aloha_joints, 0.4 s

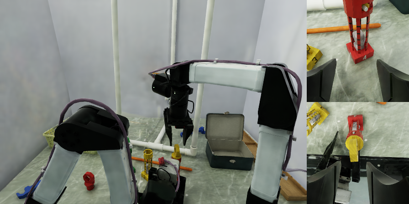R joints 50 94 92 -81 9 47, 190 -80 186, 21 0 -98, 4 -100 1, 39. L joints -94 121 36 68 -72 -14, 146 -60 39, 94 -33 -8, -33 -94 -1, 64. Camera -321 -11 520, 94 3 -35, 3 -100 0
[-1.633, 2.107, 0.636, 1.182, -1.251, -0.253, 0.72, 0.866, 1.647, 1.608, -1.407, 0.150, 0.821, 0.44]

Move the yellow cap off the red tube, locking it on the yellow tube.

[-1.570, 2.162, 0.729, 1.192, -1.252, -0.209, 0.72, 0.861, 1.634, 1.476, -1.271, 0.142, 0.756, 0.43]
